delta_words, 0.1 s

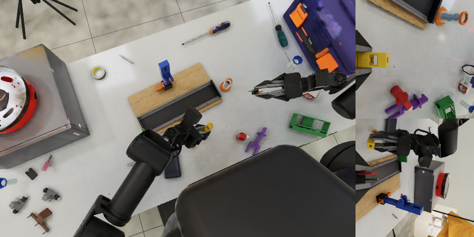R 278 659 221, -95 31 -6, -11 -17 98, 18. L 110 819 105, 71 66 25, 58 -34 -74, 22. Camera 893, 0 98 19, 100 0 0

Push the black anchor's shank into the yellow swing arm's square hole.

R right 0 tipaway 0 close 18 L left 54 up 9 near 30 tipnear 10 ccw 11 tipleft 1 close 22
